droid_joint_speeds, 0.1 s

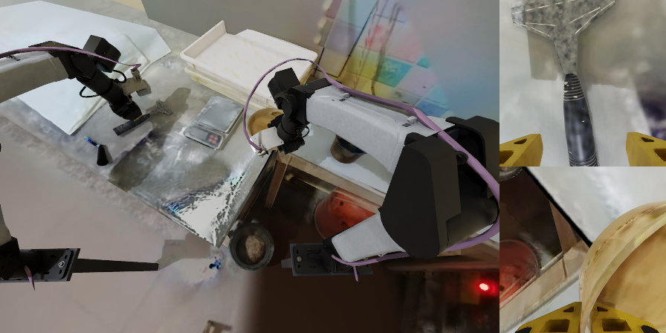R joints 22 93 67 -50 1 -93, 314 -277 108, 23 8 -97, 88 41 24, 4. L joints -21 133 117 -58 1 34, 482 213 83, 25 -11 -96, -81 -58 -14, 51. Camera -21 -177 615, 46 -1 -89, -2 -100 0

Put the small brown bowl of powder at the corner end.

[0.16, 0.23, -0.09, 0.34, -0.02, -0.16, 1.00, 0.14, 0.12, 0.22, -0.20, 0.11, -0.08, 0.45]
